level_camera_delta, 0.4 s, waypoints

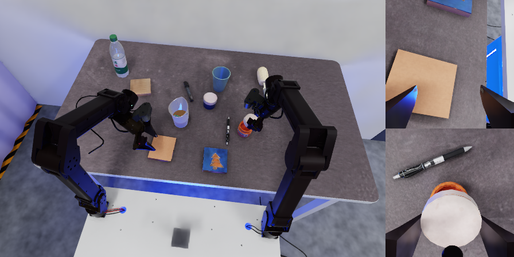R 264 782 521, -24 96 14, 51 0 86, 63. L -129 778 419, 61 76 -22, 1 -29 -96, 72. Camera 879, 2 85 53, 100 -3 0

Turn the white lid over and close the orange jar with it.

R499501499499501501489 L473530513520515511496
